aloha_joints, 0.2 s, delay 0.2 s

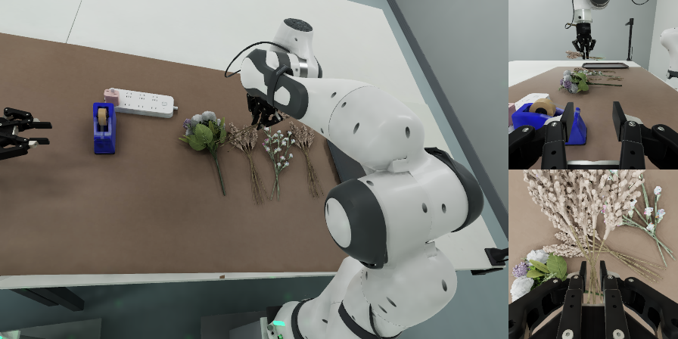R joints 64 14 -54 -111 12 117 56, 562 -268 135, -5 -1 -100, -78 -63 4, 20. L joints 6 17 11 -136 -80 80 154, 459 295 128, 11 -99 2, -99 -11 -1, 46. Camera -36 -5 851, 49 -27 -82, -8 -96 27
[0.099, 0.295, 0.189, -2.379, -1.389, 1.389, 2.696, 0.52, 1.120, 0.240, -0.946, -1.936, 0.214, 2.033, 0.984, 0.23]

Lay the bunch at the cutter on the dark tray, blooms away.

[0.099, 0.282, 0.186, -2.391, -1.385, 1.405, 2.760, 0.52, 0.924, 0.174, -1.000, -1.981, 0.187, 2.057, 0.321, 0.00]
